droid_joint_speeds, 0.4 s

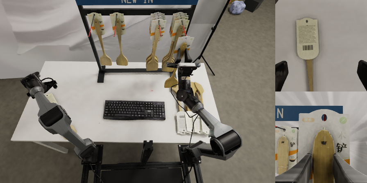R joints 15 79 -57 35 -45 -35, 411 -205 474, 93 -1 37, 0 -100 -1, 27. L joints 41 105 -94 -3 62 8, 339 595 206, 30 22 -93, 58 -82 -1, 99. Camera -146 24 1016, 51 0 -86, 0 -100 0

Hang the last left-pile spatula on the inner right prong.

[0.01, 0.02, -0.01, 0.01, -0.03, -0.02, 1.00, 0.00, 0.04, -0.04, 0.04, 0.01, -0.03, 0.00]
